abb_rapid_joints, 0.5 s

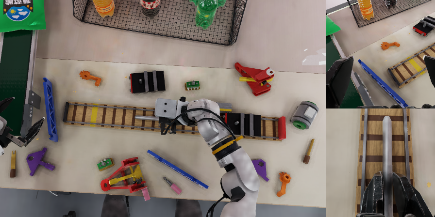R joints -55 -30 41 26 6 23 66, 332 -20 18, 2 61 -79, 100 -5 -1, 11. L joints 0 62 41 -9 -33 42 -59, 299 301 193, 82 -43 -39, -51 -85 -14, 82. Camera 139 -29 850, 26 1 -97, 3 -100 0
T_ROB_R: MoveAbsJ [-55.0,-29.8,41.4,26.4,6.4,22.8,66.3], vmax, fine, tool0;
T_ROB_R: g_MoveTo 11.3;
T_ROB_L: MoveAbsJ [-0.4,62.1,41.3,-8.6,-32.7,41.8,-59.1], vmax, fine, tool0;
T_ROB_L: g_MoveTo 81.8;

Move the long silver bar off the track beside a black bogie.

T_ROB_R: MoveAbsJ [-56.4,-31.7,40.2,21.4,7.4,27.8,68.6], vmax, fine, tool0;
T_ROB_R: g_MoveTo 0.0;
